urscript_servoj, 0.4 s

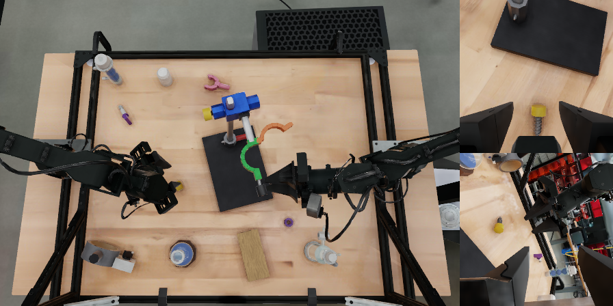R joints 20 68 26 29 17 -66, -73 -92 216, -3 97 -22, 33 22 92, 36. L joints -15 78 45 -32 -17 138, -39 153 113, 16 -48 -86, -87 -48 10, 49. Camera -160 -3 949, 21 1 -98, 0 -100 -1
servoj([0.3547, 1.1859, 0.4590, 0.5031, 0.2978, -1.1457]) # right
rq_move(139) # right
servoj([-0.2705, 1.3560, 0.7940, -0.5537, -0.2951, 2.4022]) # left
rq_move(98) # left

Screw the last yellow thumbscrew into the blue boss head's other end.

servoj([0.2983, 1.2659, 0.4212, 0.5954, 0.1703, -1.1025]) # right
rq_move(138) # right
servoj([-0.3062, 1.4482, 0.8209, -0.5962, -0.2869, 2.3881]) # left
rq_move(96) # left
